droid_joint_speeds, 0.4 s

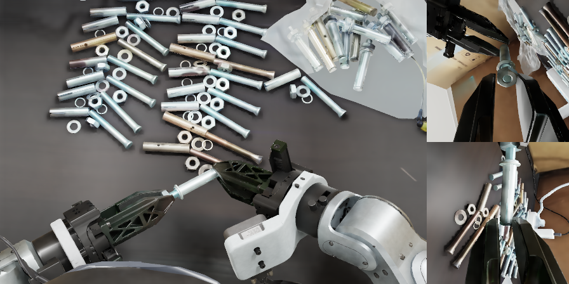R joints -24 -30 17 -6 -40 -29 42, 269 -13 90, 38 79 -48, 49 27 83, 10. L joints -2 50 -24 -20 95 -13 18, 234 49 97, 60 -79 -14, 39 44 -81, 16. Camera 85 -19 759, 31 3 -95, 9 -100 0

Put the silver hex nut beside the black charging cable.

[0.00, 0.00, 0.00, 0.00, 0.00, -0.01, 0.00, 1.00, 0.03, 0.05, 0.08, 0.08, -1.03, -0.35, -0.18, 0.91]
